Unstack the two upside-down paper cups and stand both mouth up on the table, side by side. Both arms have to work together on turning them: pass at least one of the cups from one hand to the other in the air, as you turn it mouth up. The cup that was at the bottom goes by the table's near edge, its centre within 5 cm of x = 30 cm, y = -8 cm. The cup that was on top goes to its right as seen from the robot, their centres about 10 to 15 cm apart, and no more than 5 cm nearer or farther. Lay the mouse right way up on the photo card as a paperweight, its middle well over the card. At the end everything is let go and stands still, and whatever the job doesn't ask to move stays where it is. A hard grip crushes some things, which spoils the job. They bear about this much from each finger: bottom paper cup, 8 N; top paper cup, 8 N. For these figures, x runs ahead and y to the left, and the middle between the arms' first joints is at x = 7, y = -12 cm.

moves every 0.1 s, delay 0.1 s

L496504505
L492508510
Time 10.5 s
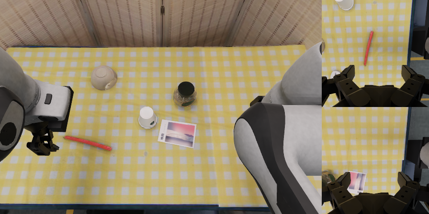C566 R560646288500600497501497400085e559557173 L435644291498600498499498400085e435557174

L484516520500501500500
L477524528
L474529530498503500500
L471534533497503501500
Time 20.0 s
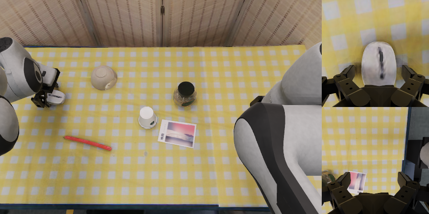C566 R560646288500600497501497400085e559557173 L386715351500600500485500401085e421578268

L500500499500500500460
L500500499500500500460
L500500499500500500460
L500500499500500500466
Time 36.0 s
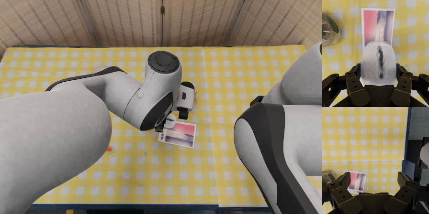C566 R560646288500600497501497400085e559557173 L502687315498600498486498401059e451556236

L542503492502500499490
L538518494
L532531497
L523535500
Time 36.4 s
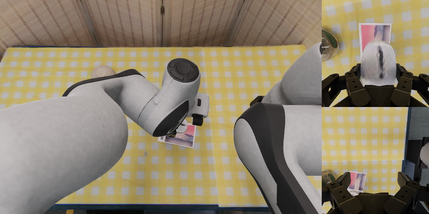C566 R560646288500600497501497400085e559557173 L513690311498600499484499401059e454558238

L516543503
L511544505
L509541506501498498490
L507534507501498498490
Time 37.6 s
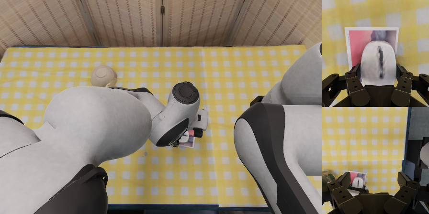C566 R560646288500600497501497400085e559557173 L515714310498600497484497401059e462568252

L506508508503498499490
L506507507503498499490
L506506507503498499490
L505506507503498499490
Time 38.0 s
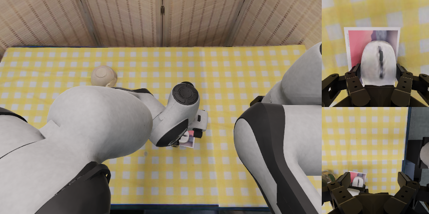C566 R560646288500600497501497400085e559557173 L516715310498600498484497401059e462569253

L505506507502497499490
L505506506502497499490
L505506506502497499490
L505505506502498499490
L505505506502498499490
L505505506502498499490
L505505506502498499490
L505505506502498499490
L505505506502498499490
L504505504
L503504503
L502504502
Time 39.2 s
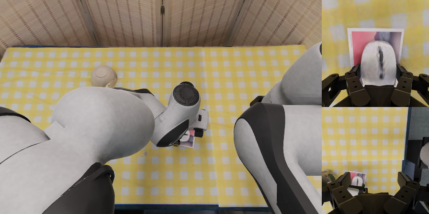C566 R560646288500600497501497400085e559557173 L516715311499600499485499401060e463569253

L502504502
L502504502
L502504502500499499525
L502504502500499499525
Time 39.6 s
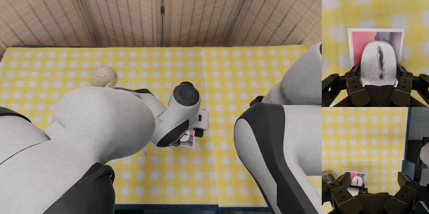C566 R560646288500600497501497400085e559557173 L516715311499600499485499401060e463569253

L502504502500499499525
L502503501500499500518
L501500501500500500506
L501497500
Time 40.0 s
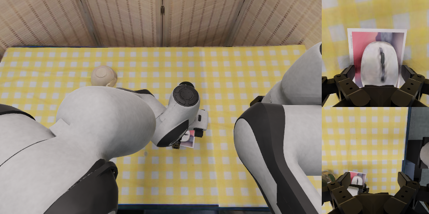C566 R560646288500600497501497400085e559557173 L517718312499600499486499401084e464571254

L500495500
L500494500
L500494500
L500495500
L499495499
L499495499
L499493499
L499491499
R497502502500497500500 L499476499
R493503503500494500500 L499461499
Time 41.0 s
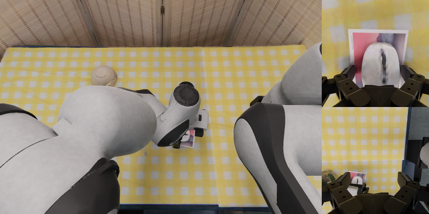C566 R560646288500600497501497400085e559557173 L517718312499600499486499401084e464571254

R493504504500494500500 L499460498
R488507507500490500500 L496448495
R484510510500487500500 L494441491
R480513513500484500500 L493436489498500499500
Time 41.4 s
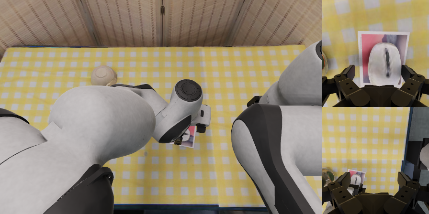C566 R558646288501600497508497400085e560557173 L518709315499600501486501401084e462567251

R484512512500487500500 L493447488
R482513514500485500500 L483450485498501496500
R480514516500483501500 L473453482497501493500
R478514517500482501500 L466456479497501492500
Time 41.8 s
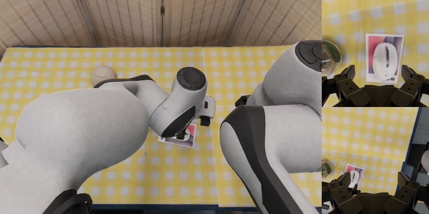C566 R554648290501600497519497402085e561556176 L519698316502600502488502401084e458562245

R477514517500482501500 L455457476497501489500
R476513518500481501500 L450458474498500487500
R475513518500481501500 L447460472498500485500
R480509516500486500500 L456469474500501489500
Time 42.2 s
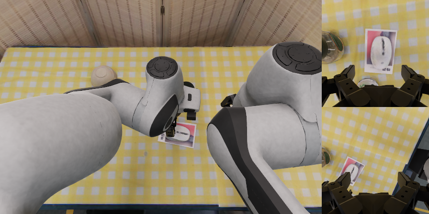C566 R548652293501600497536497407085e563554181 L510689315514599498490500401084e451557237

R480509517500486500500 L457470473501501489500
R479509518500484501500 L458470473500501487500
R478510519500482501500 L455468473500501485500
R481508517500486501500 L461473475500501488500
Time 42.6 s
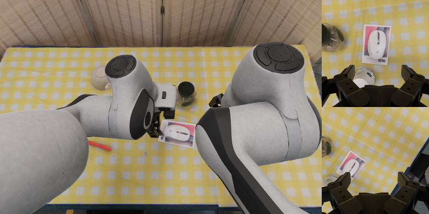C566 R543655295501600498549497413085e563553185 L500682312526596499491501400084e445553227

R480509517500486501500 L460471474500500487500
R479510518500484501500 L461469472499500486500
R476511519500482501500 L459467471499501483500
R480509517499486500500 L466472474500501486500
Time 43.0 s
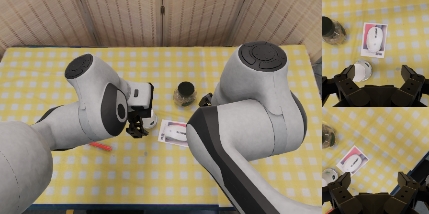C566 R538657298501600498563498422085e563552190 L487675310539592498493501400084e440551218

R479510517499486500500 L466471474500501485500
R478511518500485500500 L467470472500501484500
R476512520500482501500 L465468471500501481500
R480510517500486501500 L473472474501501484500
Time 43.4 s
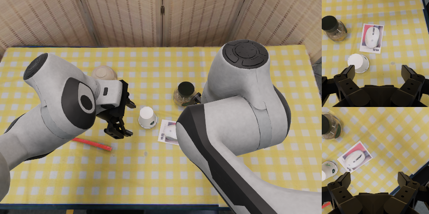C566 R533660301501600498573498432085e562551196 L476669308550587497495500400084e435550211

R480510517500485501500 L473471474502500483500
R479511518500484501500 L474469474502500482500
R476511519500482501500 L471467473501500480500
R479510517500486500500 L478471475502501483500
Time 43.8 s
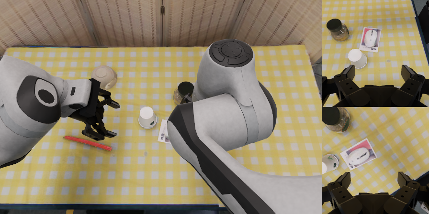C566 R529662303501600498581498441085e561550200 L466664306559580497497499400084e432550206

R478511517500486500500 L478470476503500483500
R478511518500485500500 L478468477503501482500
R476512519500483501500 L475465476502501480500
R480510517500486500500 L481469480503501483500
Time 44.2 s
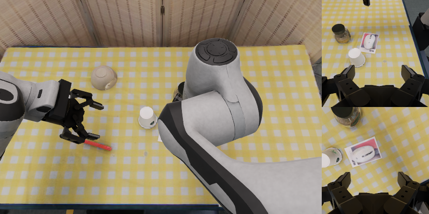C566 R524664305501600498588498453085e560550205 L456659302570572498499498400084e429550203

R479511518500485500500 L479468482503501483500
R478512518501484500500 L478467482503501482500
R476513519501482501500 L474464481503501481500
R480511517501486500500 L479470484504502484500
